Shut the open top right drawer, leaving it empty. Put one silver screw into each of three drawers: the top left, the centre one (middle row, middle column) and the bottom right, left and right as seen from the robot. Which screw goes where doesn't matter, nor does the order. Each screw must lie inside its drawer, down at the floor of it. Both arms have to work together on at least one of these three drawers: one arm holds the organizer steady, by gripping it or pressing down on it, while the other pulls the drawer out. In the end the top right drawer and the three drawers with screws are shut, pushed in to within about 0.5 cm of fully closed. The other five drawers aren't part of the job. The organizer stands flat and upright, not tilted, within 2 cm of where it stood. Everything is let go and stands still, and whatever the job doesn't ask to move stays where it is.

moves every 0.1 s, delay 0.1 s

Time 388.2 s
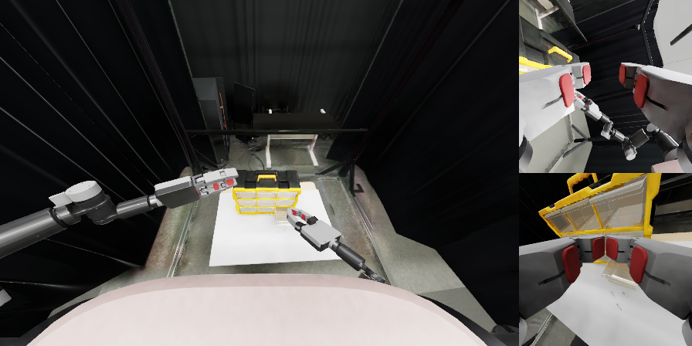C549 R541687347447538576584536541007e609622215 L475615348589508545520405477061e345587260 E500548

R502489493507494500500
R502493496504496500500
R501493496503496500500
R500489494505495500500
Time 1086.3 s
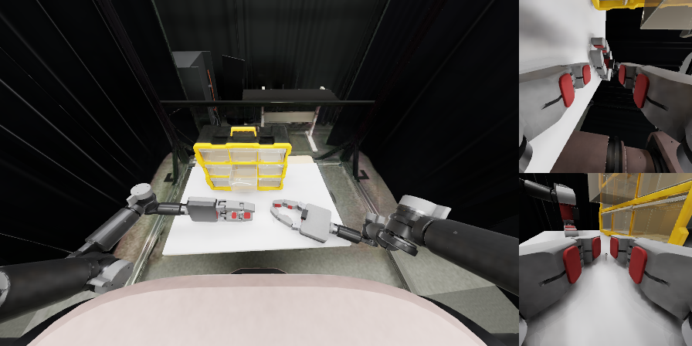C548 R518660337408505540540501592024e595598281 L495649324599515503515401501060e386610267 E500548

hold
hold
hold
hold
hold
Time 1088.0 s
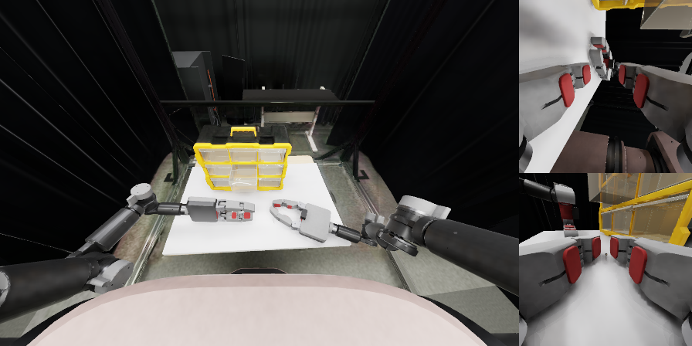C548 R518660338408505540540501592024e595598281 L495649324599515503515401501060e386610267 E500548

R499502501
R500502501e498500501
R500502501e498499501
R499503500
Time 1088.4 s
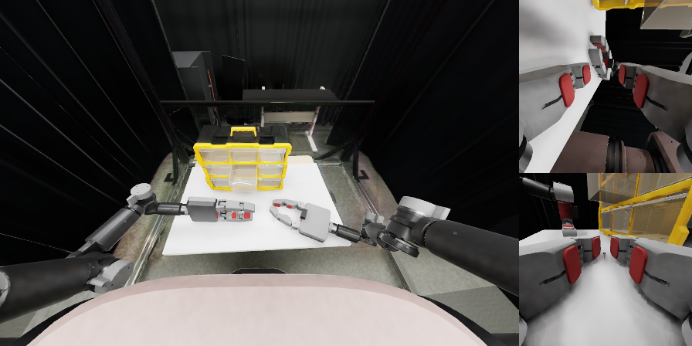C548 R518661338408505540540500592024e596599280 L495649324599515503515401501060e386610267 E500548

R500503500e499500501
R500502500e499499502
Re498498503
hold
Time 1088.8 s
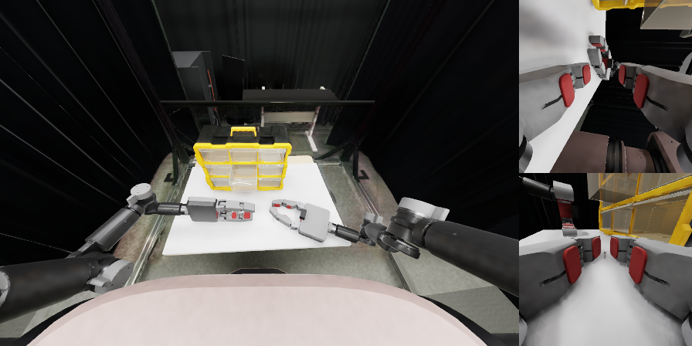C548 R517661338408505540540501592024e596599280 L495649324599515503515401501060e386610267 E500548

hold
hold
R500502500e497499501
R500503500e498500500
R500503499e499500501
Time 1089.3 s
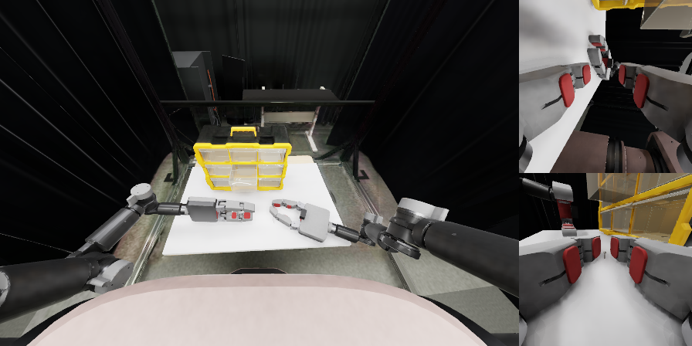C548 R517661338408504540540501592024e597599279 L495649324599515503515401501060e386610267 E500548

R500502499e498498502
Re497498503
hold
hold
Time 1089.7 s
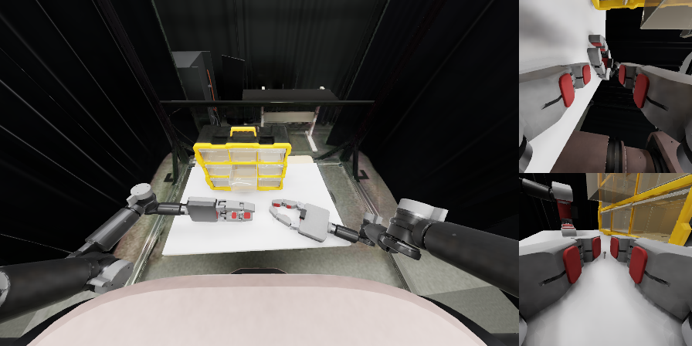C548 R517661339408504540540501592024e597600279 L495649324599515503515401501060e386610267 E500548

R500501500499500499486e496498502
R500501500499500499486e496498502
hold
hold
hold
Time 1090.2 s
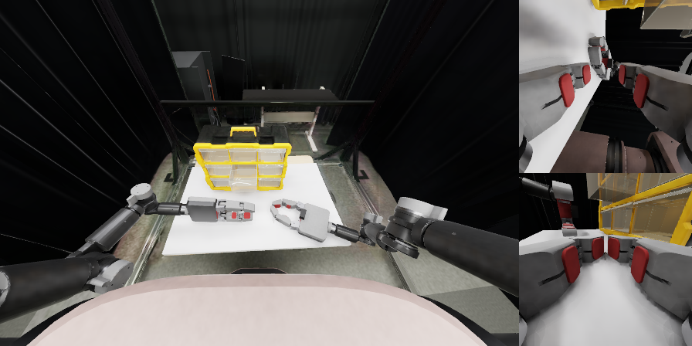C548 R517661338408505540540502592010e595599280 L495649324599515503515401501060e386610267 E500548

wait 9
R500499500 L500503500
R500497500 L500505500
R500498500 L500503501
R499498500 L500502501
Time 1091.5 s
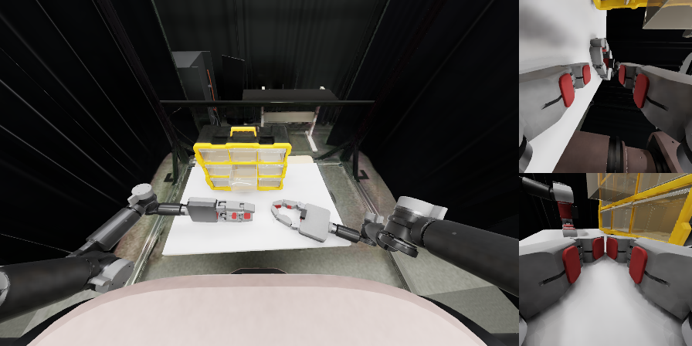C548 R518661338408506540540502592010e595598280 L495650325599515503515401501060e386610268 E500548

R499497499 L500502500
R499498499 L500503500
R499498499 L500503500
R498498499 L500502501
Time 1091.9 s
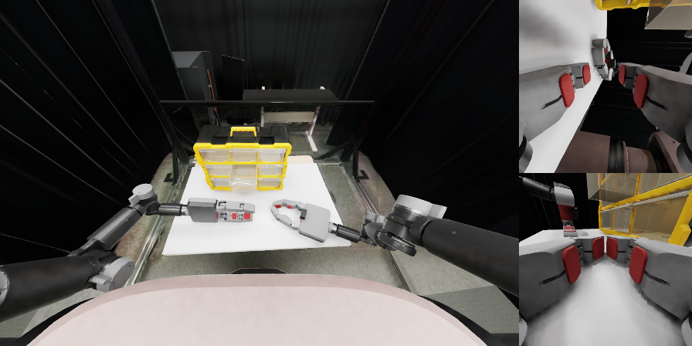C548 R517661338409506540540502592010e593598281 L495651325599515503515401501060e387610268 E500548

hold
R499499500
R499499499 L500502500
R498499499 L500502500
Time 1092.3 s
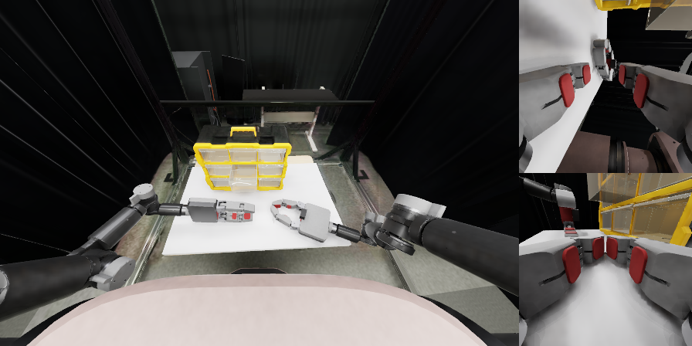C548 R517660338409506540540502592010e592597281 L495651325599515503515401501060e387609269 E500548

R498498499
R499498499 L500502500
R499499499 L500502500
R498499499 L500502500
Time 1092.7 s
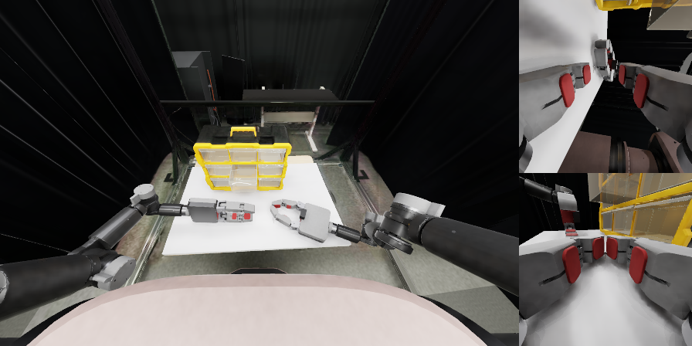C548 R516659337409506540540502592010e591596282 L495652325599515503515401501060e387609269 E500548

R498499499
hold
hold
hold
